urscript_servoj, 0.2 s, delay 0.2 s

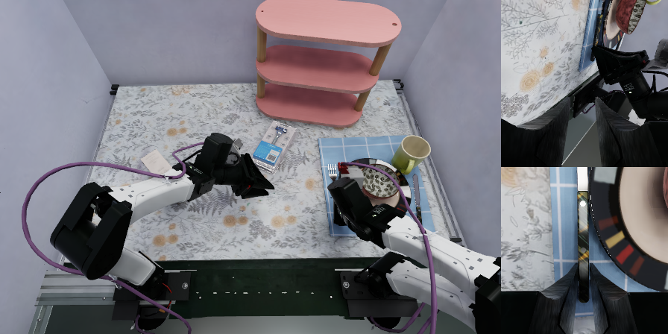R joints 34 57 21 -22 23 26, 205 -229 32, 64 -6 -77, -1 -100 7, 12. L joints -36 88 46 0 31 -66, 238 -8 121, 22 -80 -56, 16 -53 83, 26. Camera -128 24 852, 51 1 -86, 0 -100 -2
servoj([0.5987, 0.9918, 0.3716, -0.3802, 0.4067, 0.4575]) # right
rq_move(222) # right
servoj([-0.6212, 1.5281, 0.8084, 0.0014, 0.5491, -1.1604]) # left
rq_move(181) # left

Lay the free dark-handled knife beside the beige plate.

servoj([0.5990, 1.0402, 0.3203, -0.2201, 0.3645, 0.4492]) # right
rq_move(255) # right
rq_move(182) # left
